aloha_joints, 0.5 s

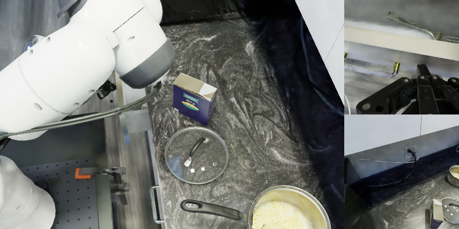R joints 14 61 45 -133 -128 119 -30, 228 434 -84, 51 18 -84, 17 -98 -10, 0. Camera 286 -337 943, 9 52 -85, 98 -18 0
[0.251, 1.067, 0.783, -2.318, -2.241, 2.084, -0.526, 0.00]

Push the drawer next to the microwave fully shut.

[0.180, 1.020, 0.725, -2.248, -2.296, 2.219, -0.620, 0.00]
